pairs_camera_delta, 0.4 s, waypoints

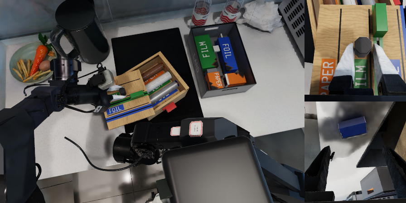R 34 131 664, 22 2 97, -42 -90 11, 62. L -102 -31 634, 74 -6 67, 33 90 -29, 20. Camera 743, 0 -29 -96

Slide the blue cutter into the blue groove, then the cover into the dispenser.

R: position x=-3 y=+11 z=+29 rotation rx=-5.6 ry=+4.9 rz=-10.9 grip=+1 | L: position x=+0 y=+0 z=+0 rotation rx=+0.0 ry=-0.1 rz=-0.1 grip=-20
